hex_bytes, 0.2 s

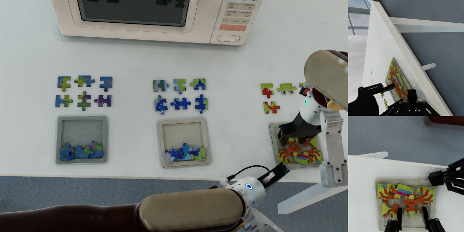R 339 876 288, 4 100 -8, -99 3 -14, 37. L 312 878 217, 68 58 44, -45 81 -38, 0. Camera 892, 7 93 36, 100 -8 0

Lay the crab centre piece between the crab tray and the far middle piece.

7FE7FD818800800800B01800800800800800800FFF
